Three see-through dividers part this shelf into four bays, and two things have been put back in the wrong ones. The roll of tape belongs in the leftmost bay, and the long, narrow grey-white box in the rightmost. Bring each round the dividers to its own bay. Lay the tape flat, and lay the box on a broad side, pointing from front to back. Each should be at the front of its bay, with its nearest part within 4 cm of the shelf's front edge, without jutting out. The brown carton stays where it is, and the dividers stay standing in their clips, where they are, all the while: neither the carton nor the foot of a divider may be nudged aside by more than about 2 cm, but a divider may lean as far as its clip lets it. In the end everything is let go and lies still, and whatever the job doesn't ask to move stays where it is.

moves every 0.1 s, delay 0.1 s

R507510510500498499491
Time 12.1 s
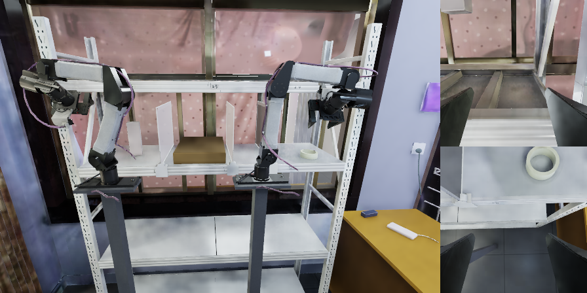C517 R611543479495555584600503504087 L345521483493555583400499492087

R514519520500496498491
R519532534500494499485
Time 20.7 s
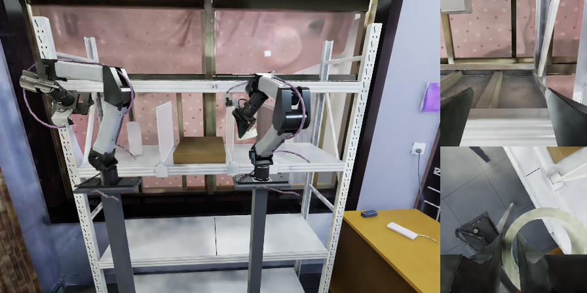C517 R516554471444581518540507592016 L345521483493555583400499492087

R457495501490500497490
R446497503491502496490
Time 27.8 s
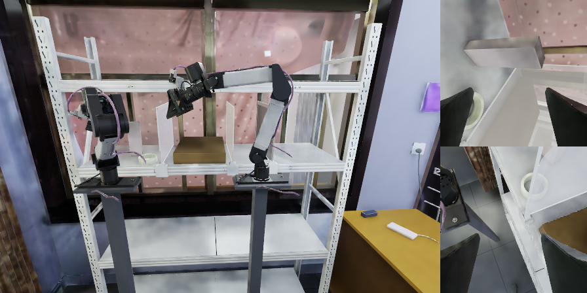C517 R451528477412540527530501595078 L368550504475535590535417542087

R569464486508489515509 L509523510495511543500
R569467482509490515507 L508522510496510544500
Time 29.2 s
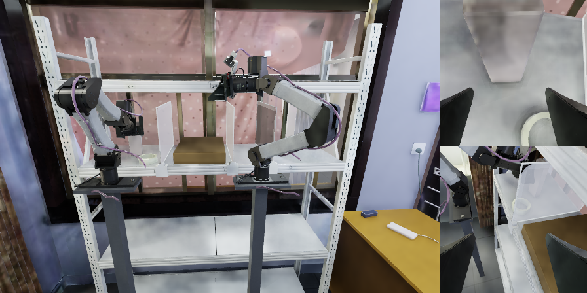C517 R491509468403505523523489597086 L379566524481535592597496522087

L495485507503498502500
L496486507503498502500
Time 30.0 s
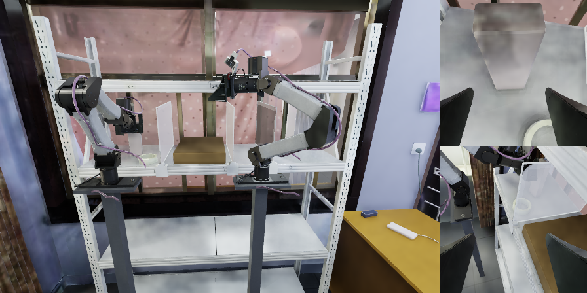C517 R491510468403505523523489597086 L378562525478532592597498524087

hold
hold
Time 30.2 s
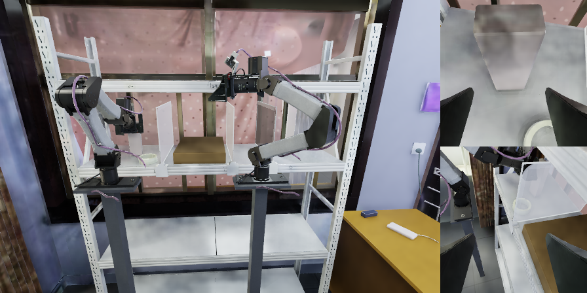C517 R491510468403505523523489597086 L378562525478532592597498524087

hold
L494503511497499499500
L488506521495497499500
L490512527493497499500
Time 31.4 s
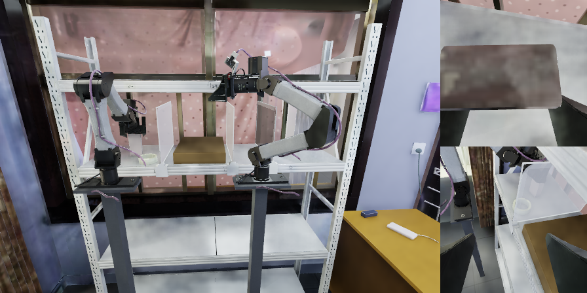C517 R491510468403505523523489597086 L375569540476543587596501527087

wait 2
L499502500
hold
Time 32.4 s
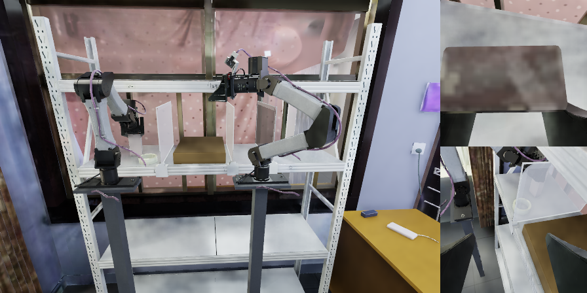C517 R491510468403505523523489597086 L374570540475544587596500527062

L501500499499500500460
L501500500500500500460
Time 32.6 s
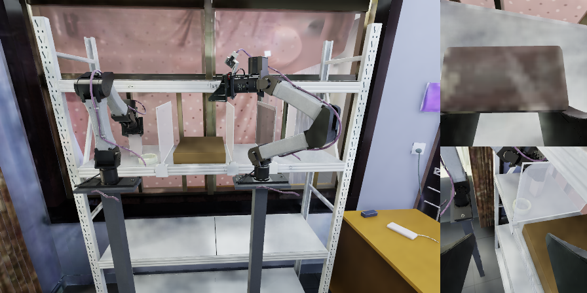C517 R491510468403505523523489597086 L374570540475544586596500527062

L501500500500500500460
L501492490503500500490
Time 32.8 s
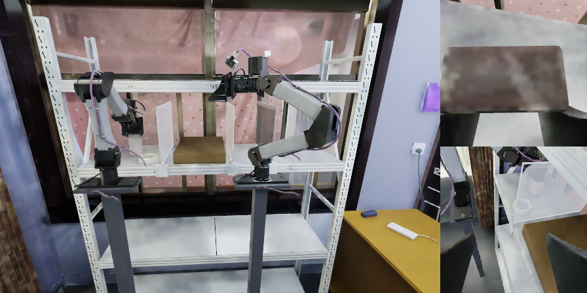C517 R491510468403505523523489597086 L374570540475544587596500527062

L501484481505500500490
L503479464509501503490
L505477452512503505490
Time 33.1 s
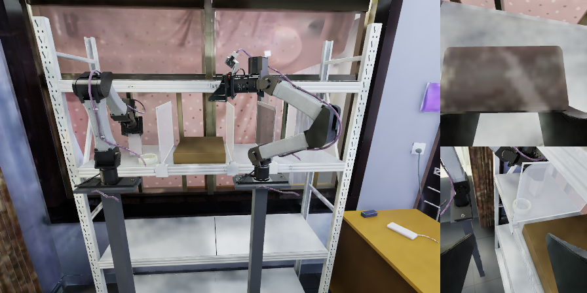C517 R491510468403505523523489597086 L374565534475538589596500527062

L507485445509506510490
L508491444505508514490
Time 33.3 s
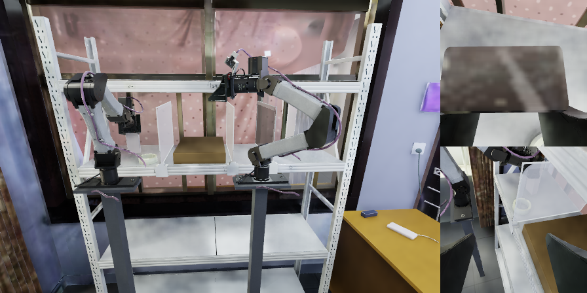C517 R491510468403505523523489597086 L375562527475533591597501526062

L511498449499511517490
L512502454495513518490
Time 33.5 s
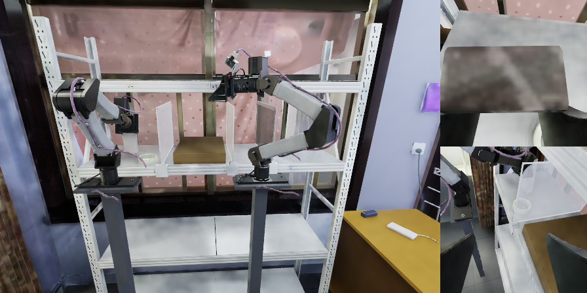C517 R491510468403505523523489597086 L376561518477531592597508522062

L511503464494513517490
L512504470494513515490
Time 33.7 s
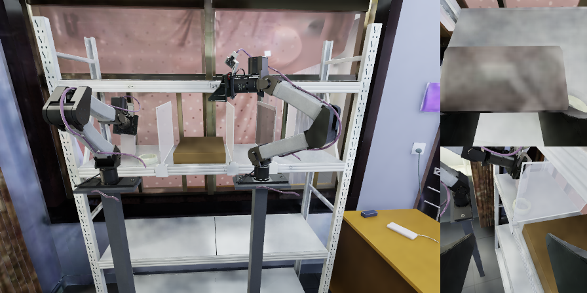C517 R491510468403505523523489597086 L378560510481533592597518513062

L512505476494513512490
L512506478494512510490
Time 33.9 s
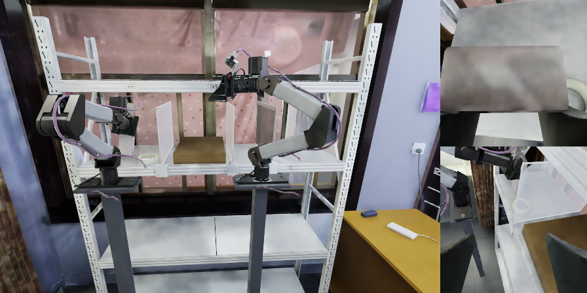C517 R491510468403505523523489597086 L380561507484536592597523508062

L514504480495512508490
L516500481496513507490
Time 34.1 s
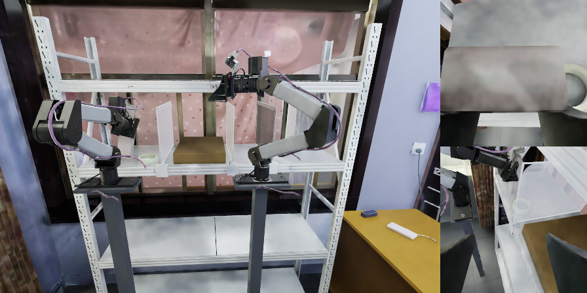C517 R491510468403505523523489597086 L382563502489541591596527500062

L521496479496516504490
L527492478496518502490
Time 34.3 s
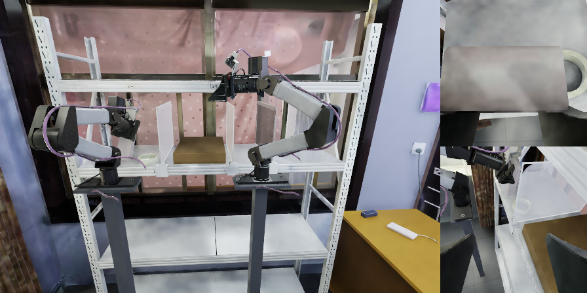C517 R491510468403505523523489597086 L385565497494547588595529491062

L541486478497524497490
L553484477497529492490
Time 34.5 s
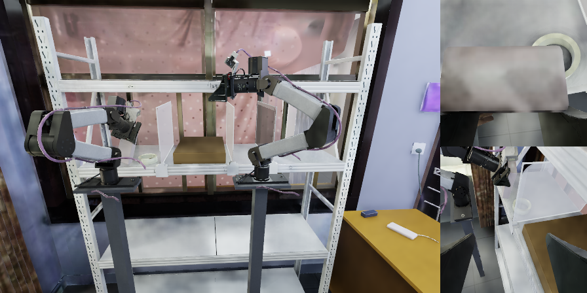C517 R491510468403505523523489597086 L391564493506551586594527478062

L564482474497533486490
L571481472496535481490
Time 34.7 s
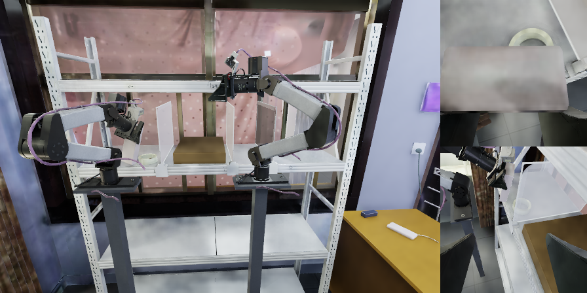C517 R491510468403505523523489597086 L401563489524553581589521460062

L574475468497535476490
L574472464497534473490
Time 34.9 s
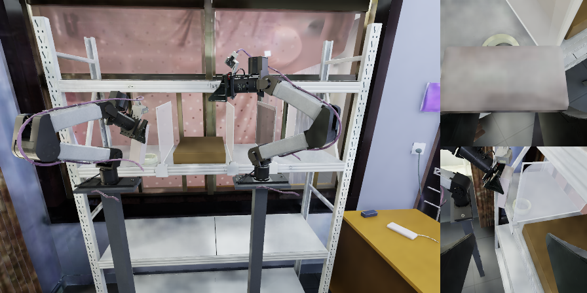C517 R491510468403505523523489597086 L412560484544551574582511443062

L572464466500533471490
L570457470503532469490
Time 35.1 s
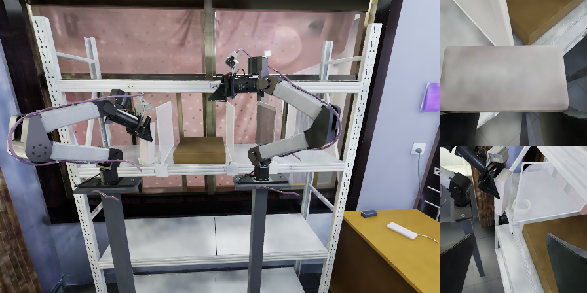C517 R491510468403505523523489597086 L424554480564541565571501430062

L563452477505529470490
L556457479505527473490
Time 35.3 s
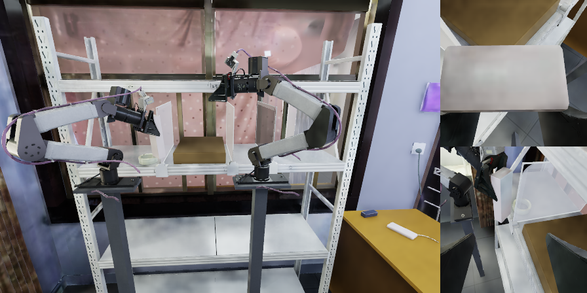C517 R491510468403505523523489597086 L434543479579523557559497420062

L548466482503524477490
L542476484502522481490
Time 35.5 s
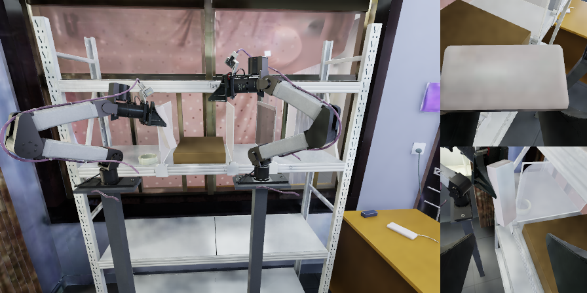C517 R491510468403505523523489597086 L442534478587507548549496413062

L535483485501520484490
L530485486501519485490
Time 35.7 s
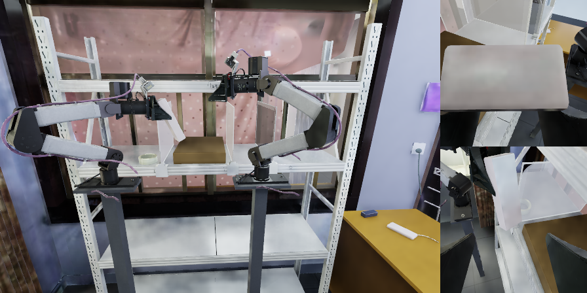C517 R491510468403505523523489597086 L447528477592495540540497408062

R494505509505499498500 L526485485502518486490
R489511518510497495500 L524486485502518487490
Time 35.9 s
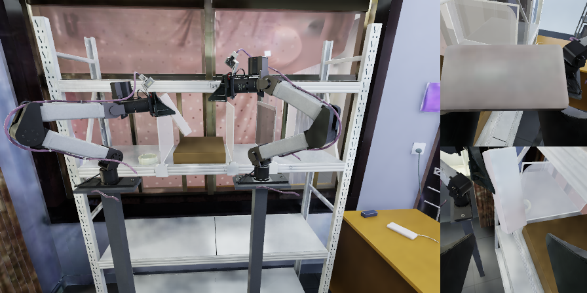C517 R491510468403505524523488597086 L451523476593486533533498406062

R478515514506491492500 L521487484502517489490
R467517505499485489500 L518488485502516489490
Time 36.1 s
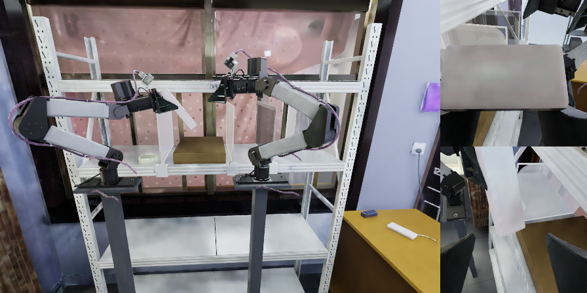C517 R489512472403507523522482596086 L454517475594477524525501403062

R474511499498487493500 L515489484502515490490
R485499495500492498500 L513491485501513491490
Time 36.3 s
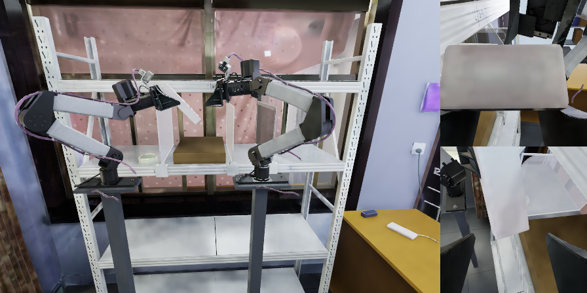C517 R483518473403516516514486598086 L457512473593468515518506402062

R495487493503495502500 L510496487500512493490
R497486493503496503500 L508497489500510494490
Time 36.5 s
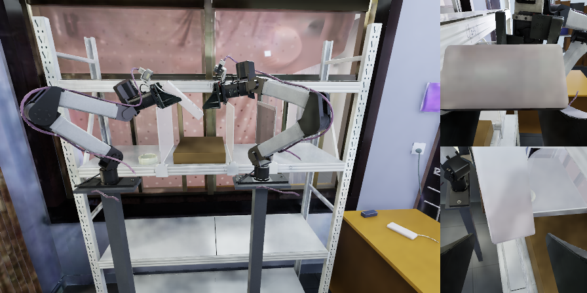C517 R483518473403516515513485598086 L459509471592461507511509401062

R498486494503497503500 L505503492498507498490
R498486494503497503500 L503508494496504500490
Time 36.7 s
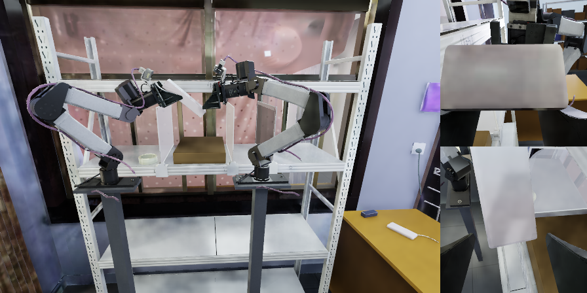C517 R483518473402516515512485598086 L461509471592461504508508401062

R498486495503497503500 L500505494497502500490
R499489497502498502500 L499504495
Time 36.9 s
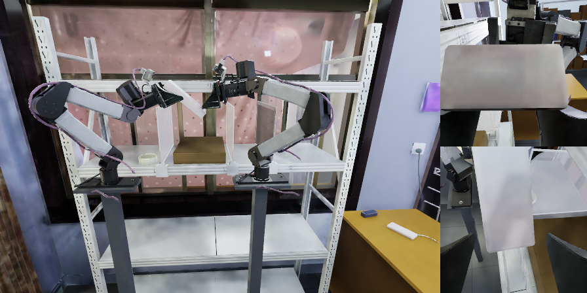C517 R483516472402514514511484598086 L461509470592461503507508401062

R499494498 L499504497
L499504497
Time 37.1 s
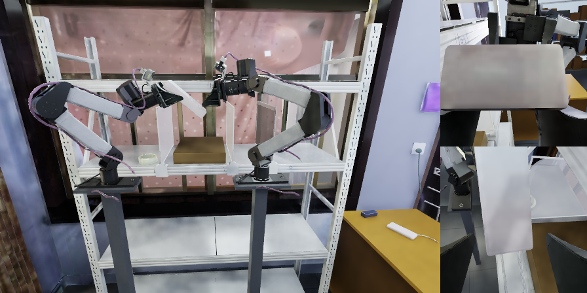C517 R483514471402513513510483598086 L461509470592461503507508401062

L498504497
R499502501 L498504498
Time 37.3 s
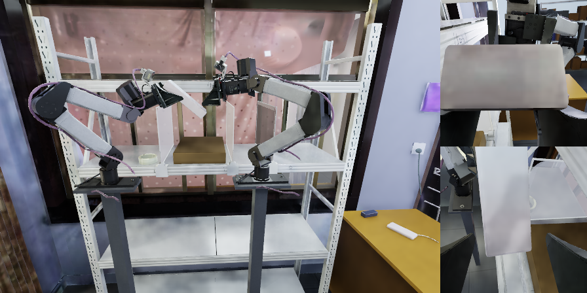C517 R482514471402513513510483598086 L461510470592461503506507400062

R499502501 L499502500
R500502501 L500502501
